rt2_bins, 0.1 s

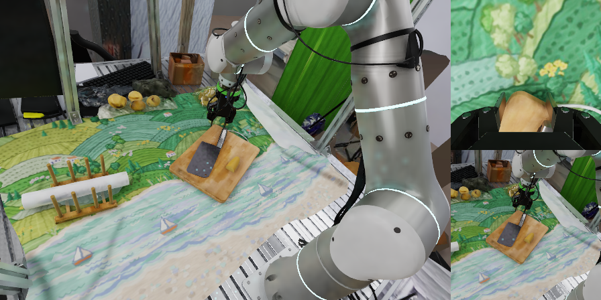R 664 -188 20, 1 0 -100, -55 -84 0, 53. Camera 33 411 730, 48 -53 -70, -55 -80 23

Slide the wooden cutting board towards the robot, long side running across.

0 124 126 128 128 126 125 112
